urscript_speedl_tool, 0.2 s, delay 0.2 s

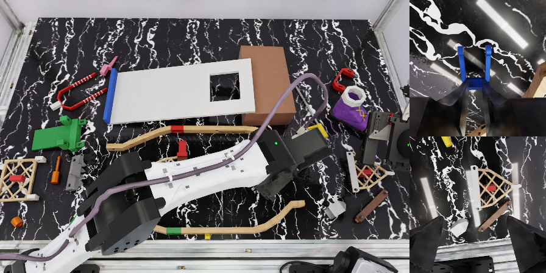R 374 569 241, 7 86 51, 99 0 -13, 86. L 145 693 216, 22 95 21, 65 1 -76, 15. Camera 724, 1 89 45, 100 -1 0

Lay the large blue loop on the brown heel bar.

speedl(in_tool([0.000, 0.000, 0.000, 0.00, 0.00, 0.00]), a=5) # right
rq_move(0) # right
speedl(in_tool([-0.187, -0.148, -0.056, -0.26, -0.18, 0.75]), a=5) # left
rq_move(255) # left
